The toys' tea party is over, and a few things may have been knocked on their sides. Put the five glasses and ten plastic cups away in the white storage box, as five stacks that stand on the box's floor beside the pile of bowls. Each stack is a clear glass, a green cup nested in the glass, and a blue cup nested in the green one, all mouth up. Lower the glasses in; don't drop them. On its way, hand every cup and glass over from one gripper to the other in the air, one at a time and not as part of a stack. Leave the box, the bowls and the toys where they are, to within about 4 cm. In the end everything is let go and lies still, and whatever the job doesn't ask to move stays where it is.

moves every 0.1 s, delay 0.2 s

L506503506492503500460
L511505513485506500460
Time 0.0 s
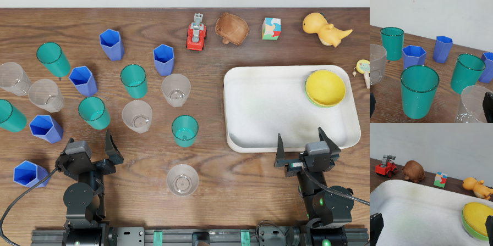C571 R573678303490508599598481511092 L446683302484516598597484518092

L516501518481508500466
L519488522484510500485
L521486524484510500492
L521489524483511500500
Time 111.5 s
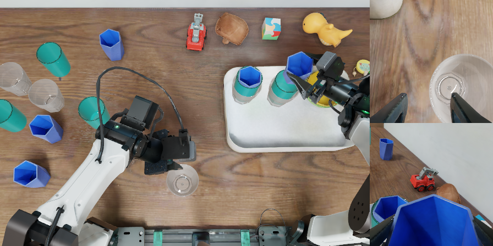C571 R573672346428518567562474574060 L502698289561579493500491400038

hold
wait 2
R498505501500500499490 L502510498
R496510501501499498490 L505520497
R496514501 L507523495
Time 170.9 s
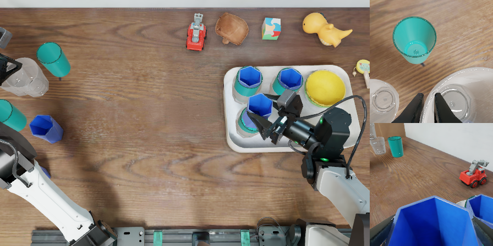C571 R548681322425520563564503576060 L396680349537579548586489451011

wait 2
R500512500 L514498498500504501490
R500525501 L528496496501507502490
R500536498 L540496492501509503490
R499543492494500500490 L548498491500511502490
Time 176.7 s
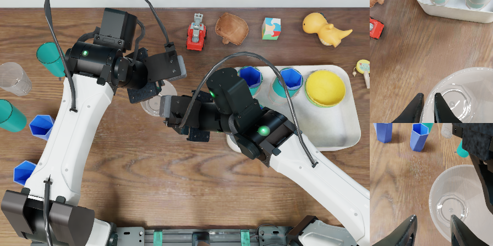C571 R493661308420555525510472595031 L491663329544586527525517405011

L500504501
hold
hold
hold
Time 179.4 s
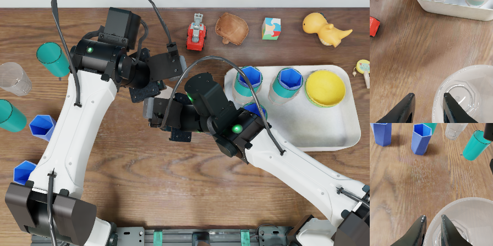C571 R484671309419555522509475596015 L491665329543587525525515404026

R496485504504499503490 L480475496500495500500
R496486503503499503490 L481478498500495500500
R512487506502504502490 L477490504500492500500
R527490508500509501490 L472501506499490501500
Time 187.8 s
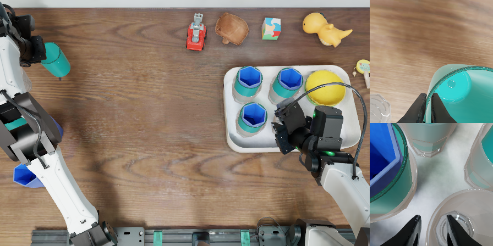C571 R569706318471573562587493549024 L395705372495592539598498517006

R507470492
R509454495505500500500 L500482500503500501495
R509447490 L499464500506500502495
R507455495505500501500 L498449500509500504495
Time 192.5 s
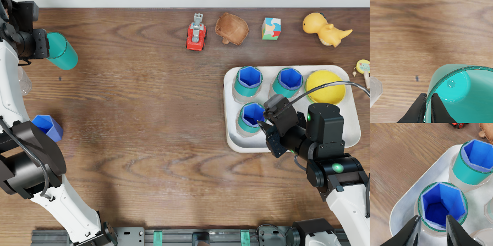C571 R552682312456565562578493562024 L411676362500586552600498504006

R474489502502498504500 L537477485503512501495
R474491503501498504500 L536477485504512501495
R469492503502497504500 L537481482503512501495
R460489502503494505500 L545482477502514500495
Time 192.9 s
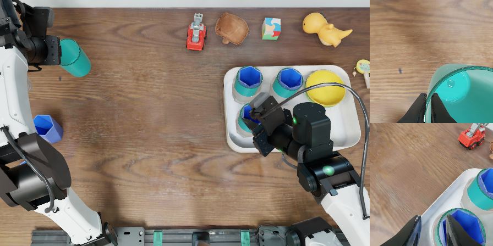C571 R541676312449559563574492567024 L422674356506586550600496494006

R459488502503494505540 L549479477502515500495
R459489502502495505540 L548478476502515499495
R459489502502495505540 L547480476502515499495
R459489502502495505529 L547482475502515499495
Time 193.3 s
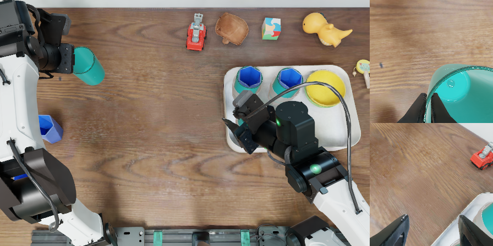C571 R529672313441553561568491573054 L433673349513587547599494484006

R459488502503495505518 L547483475502515499495
R459489502503495505500 L547483475502515499495
R458489502503494505500 L546483475502515499495
R458490502502494505500 L546484474502515499495
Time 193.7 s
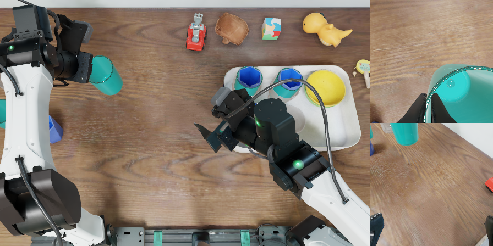C571 R515666313432546558561491579092 L447670342521588543596491472006

R460491501502494504500 L542485475502514499495
R471495500501496503500 L532487481503511499495
R475496500501497503500 L527488483503509499495
R476497500500498502500 L524489484502509499495
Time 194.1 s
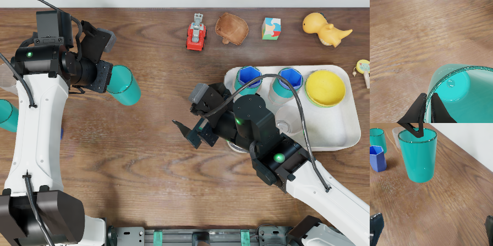C571 R504662314426540555555490583092 L458668336527588539592489462006

R476498500500497502500 L524489484502509499495
R479499500500498502500 L522489485502508499495
R482500500500498502500 L519489486503507499495
R483501499 L517490487503506499495
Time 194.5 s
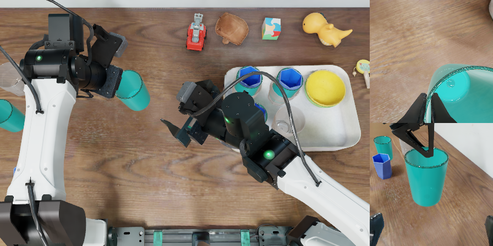C571 R497659314423536552552488585092 L465667332531588536589487456006

R485501499499499502500 L515490488503506499495
R485501499500499502500 L515490489502506499495
R485502500 L515491489502505499495
R486502500499499501500 L515490489502505499495
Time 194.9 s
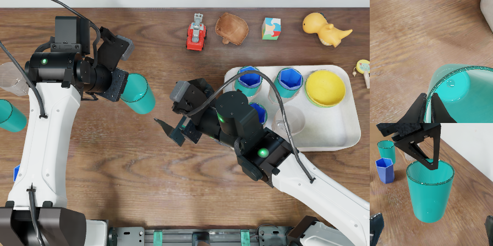C571 R493657314421534551550488586092 L469667330533588535587486452006

R489503500 L512490491503505499495
R491503500 L509490492503504500495
R492504499 L507491493503503500495
R492505499 L507491493503503500495
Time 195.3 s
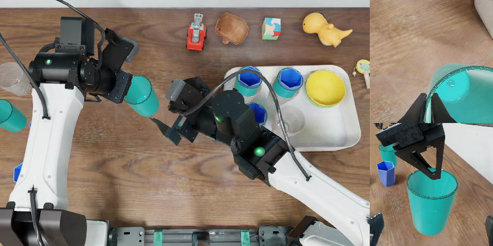C571 R491657314420533550549488586092 L471666329534588534586486450006

R492505499 L507491493503503500495
R492505498 L506491493503503500495
R495505499 L505493494502502500495
R498502500 L503497497
L502500499
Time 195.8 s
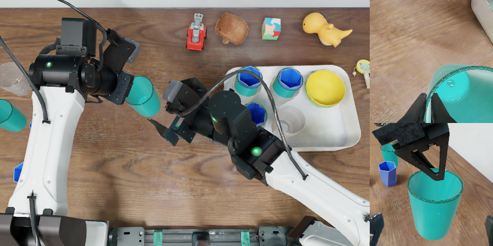C571 R490657314420533550549488587092 L472664328535587535585487449006

hold
hold
hold
hold
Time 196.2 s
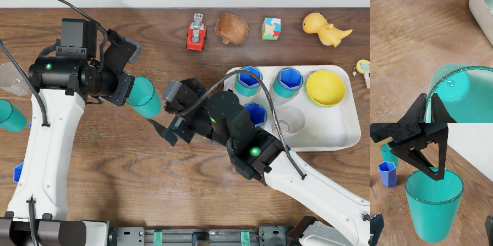C571 R490658314420533550549489586092 L473664327535587535585487448006

R490504507501499502500
R480507513502499504500
R474513516501499503500
R474514514499499502500
R475509515
R476506515
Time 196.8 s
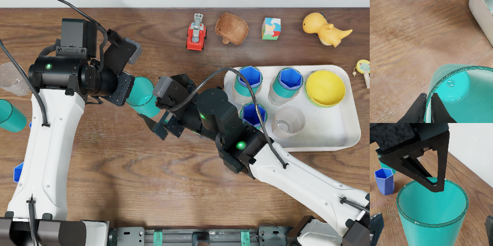C571 R484659318418529550549489586092 L473664327535587535585487448006

R485503510
R494501504
R499499501
R500497501
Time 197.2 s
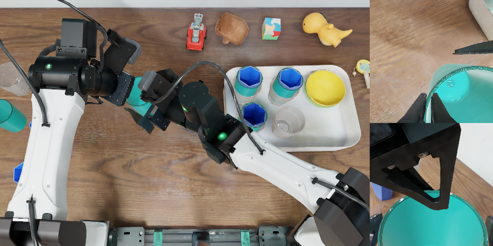C571 R476663322418529549549490587092 L473664327535587535585487448006

R500498501
R500498501
R500498501501500500469
R500499500501500500469
R500500500500500500484
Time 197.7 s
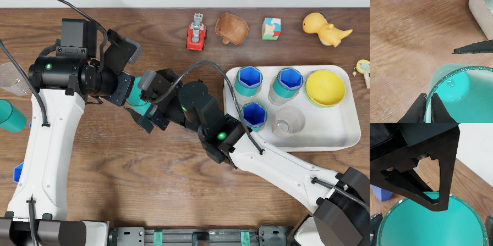C571 R476663323418528550549490587084 L473664327535587535585487448006

R501500501500500500489
R501500501500500500489
R500500500500500500489
L499500500500500500517
L499500500500500500517
L499500500500500500513
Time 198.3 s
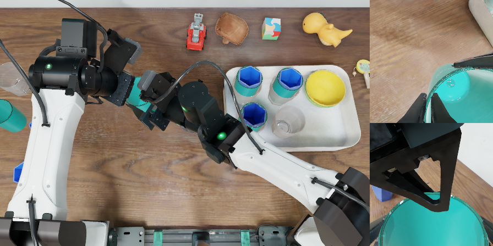C571 R476663322418528550549490587073 L473664327535587535585487448008

L498499500
L490489497
L483477493
R515500501500501500490 L477478496
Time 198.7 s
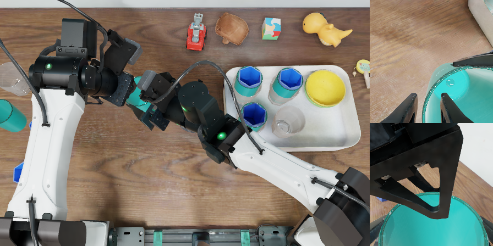C571 R476663322418528550549490587073 L473664326535587534584486448022

R530500501500503501490 L473486500504500501500
R543501498500504502490 L473496498503500502500
R541496499500504502490 L479497499503501502500
R540492497501503503490 L477502498502501501500
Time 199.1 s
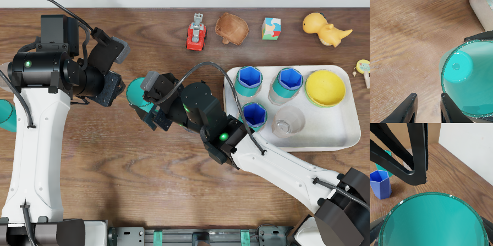C571 R479664323419529551551490586073 L466660324535588533585486449022

R542494494500502503490 L472507497502501501500
R548499494499502502490 L467512496
R538497494 L474513495500502502500
R537498493500501503490 L475514495
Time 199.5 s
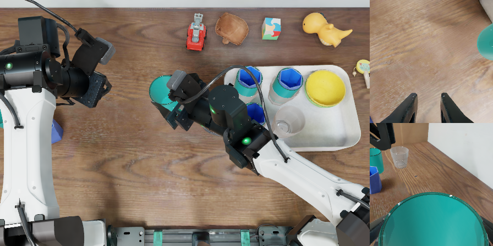C571 R492663324422527556556491582073 L458660324533588535585488449022

R540501491499501502490 L473516496
R546503492499502502490 L468521495499501501500
R536500492 L475518496
R535502491499500502490 L475517496499502501517
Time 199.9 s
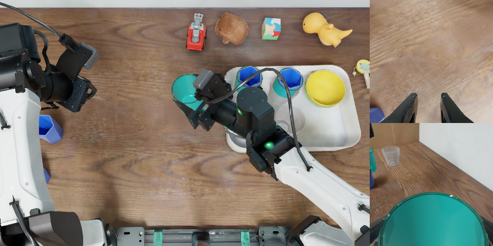C571 R505662325424525560560492579073 L449663323532588535585490448022

R538505490498500501490 L472517496500502502517
R545506491498501501490 L467520495499501502508
R534504490 L474518496
R532504489500499501490 L475517496
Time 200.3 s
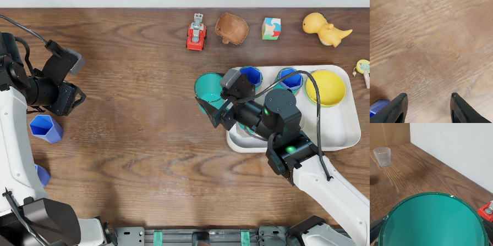C571 R516662325426524563564494577073 L442667323531589535585490448038

R535507488499499501490 L473518496500502501500
R542508489499500501490 L468520495
R532506489 L475517495
R530506488499498501490 L475517495500502501500
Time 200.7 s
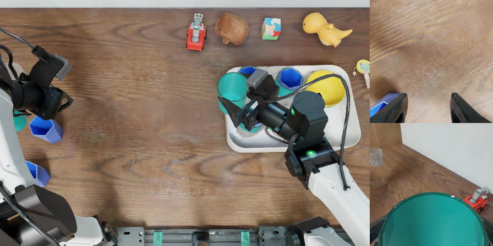C571 R531661326430522568569496573073 L431672322530589534585492448038

R533507487499498501490 L473517495
R539507488499500501490 L468519495500501501500
R529506487 L474516496
R527506487500497501490 L474514497500501502500
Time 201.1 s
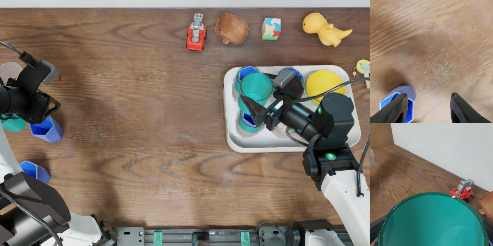C571 R545661326433521571572498569073 L422676321529590533585492447038

R530506487500498501490 L471513497501501503500
R537507487500499501490 L465514497502501503500
R527507487 L469510498502501503500
R525508487501497501490 L469510499502501503500
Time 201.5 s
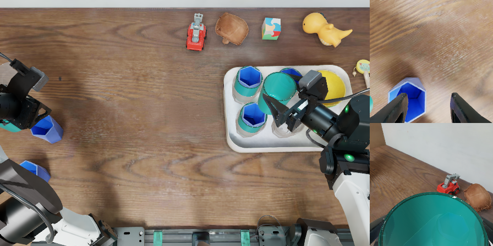C571 R558662326436521574576500566073 L415682319529590532584491447038

R528510489500497502490 L468511500502501504500
R533513490499498503490 L465513499501501504500
R520510491499497502490 L474509498501500503500
R509512491501496501490 L479510498501500503500
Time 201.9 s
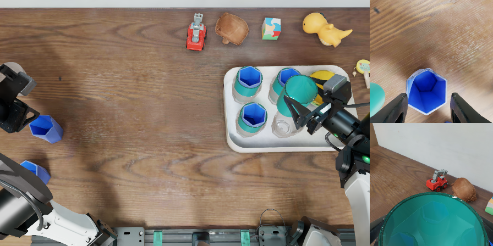C571 R570663325439520577578501562073 L406686319528590532584493446038

R505514492503495500490 L483510499501500503500
R506519493502497501490 L483512499
R504523491499497502490 L485512498
R500522491498497502490 L489510499
